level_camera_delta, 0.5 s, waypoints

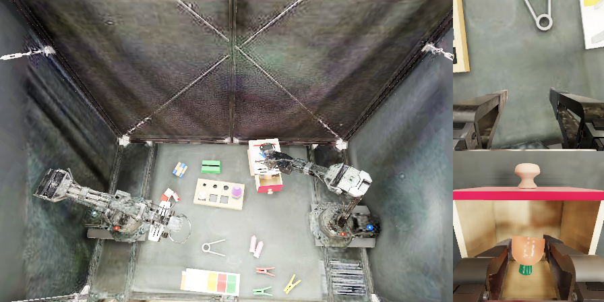R 188 1175 441, 0 100 0, -100 0 -9, 37. L -238 1089 189, 33 94 -7, -24 1 -97, 53. Camera 1239, -1 90 44, 100 1 0

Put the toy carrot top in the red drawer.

R500514500500500500463 L500500500500500500500
